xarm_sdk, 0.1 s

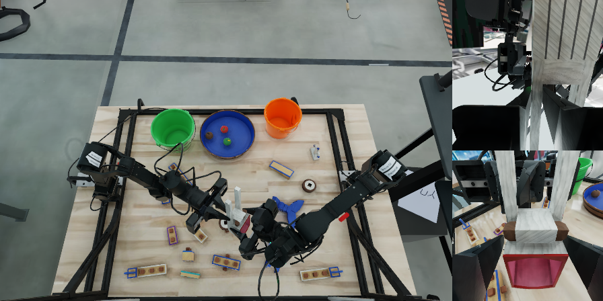R -137 -22 176, 42 80 -43, 81 -54 -20, 73. L -132 13 222, -52 -84 16, 81 -55 -20, 12. Camera -297 9 1021, 43 1 -90, -1 -100 -2
right.set_servo_cartesian([-137.3, -22.4, 175.6, -154.6, -61.5, 33.6])
right.set_gripper_position(774)
left.set_servo_cartesian([-131.9, 13.1, 221.8, -50.4, 75.2, -173.3])
left.set_gripper_position(128)

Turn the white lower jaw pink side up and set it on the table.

right.set_servo_cartesian([-136.2, -19.5, 174.5, -155.0, -61.7, 33.9])
right.set_gripper_position(767)
left.set_servo_cartesian([-131.9, 13.0, 221.7, -50.3, 75.1, -173.2])
left.set_gripper_position(0)
